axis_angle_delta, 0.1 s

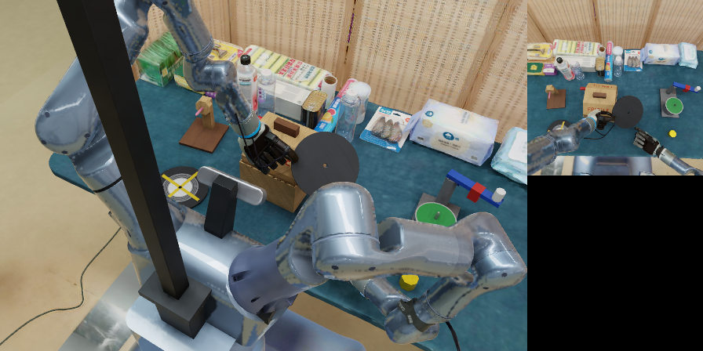R 289 -130 136, 65 48 58, 47 34 -81, 31, tips -18 96 117, -36 120 140, -40 79 99, -55 78 85, -68 79 71. L 335 -22 211, 15 -94 -30, 48 34 -81, 5, tips -8 100 108, 11 107 141, 17 79 86, 33 80 75, 51 81 70. Camera -310 -278 963, 58 31 -76, 47 -88 0

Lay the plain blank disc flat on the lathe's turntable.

right position: 0.3 0.3 0.4; gripper: 3.0; thumb: 0.0 0.0 -0.1; index: 0.0 0.0 0.0; middle: 0.0 0.0 0.0
left rotation: 0.67 -0.62 0.41 0.1; gripper: 0.0; index: 0.0 0.0 0.0
